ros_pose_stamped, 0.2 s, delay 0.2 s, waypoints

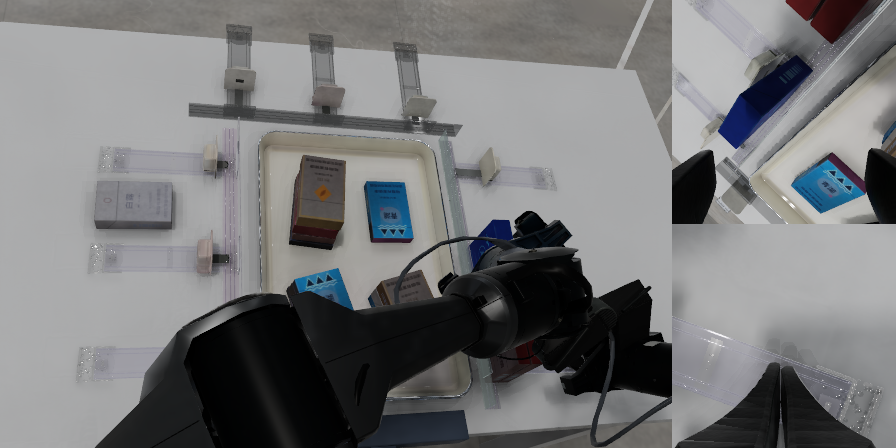R 173 -277 17, 36 12 -93, 35 -94 1, 0. L 243 -129 133, 46 -29 -84, -47 72 -51, 78. Camera -8 199 719, 45 -23 -87, -9 -97 21
right_pose: {position: {x: 0.1726, y: -0.2770, z: 0.0169}, orientation: {x: -0.965, y: -0.177, z: -0.191, w: 0.027}}
right_gripper: {position: 0.0000}
left_pose: {position: {x: 0.2434, y: -0.1286, z: 0.1333}, orientation: {x: -0.301, y: 0.911, z: -0.218, w: 0.181}}
left_gripper: {position: 0.0780}

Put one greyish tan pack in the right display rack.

right_pose: {position: {x: 0.1626, y: -0.2762, z: 0.0129}, orientation: {x: -0.968, y: -0.183, z: -0.171, w: 0.032}}
left_pose: {position: {x: 0.2061, y: -0.0952, z: 0.1133}, orientation: {x: -0.213, y: 0.958, z: -0.088, w: 0.169}}
left_gripper: {position: 0.0770}
